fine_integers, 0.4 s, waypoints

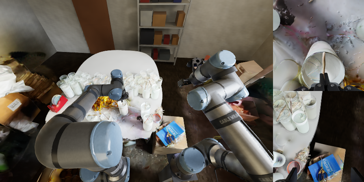R 376 -329 419, 45 1 -89, 2 -100 0, 88. L 475 123 181, 7 1 -100, -29 96 -1, 4. Camera -109 21 925, 68 -3 -73, -7 -100 -2
37593,-32851,41888,-30547,-352,-7288,8758,47507,12289,18100,-4459,30383,64,362

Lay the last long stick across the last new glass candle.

37595,-32852,41891,-30548,-352,-7290,8760,47645,12279,17548,-4458,30376,64,0
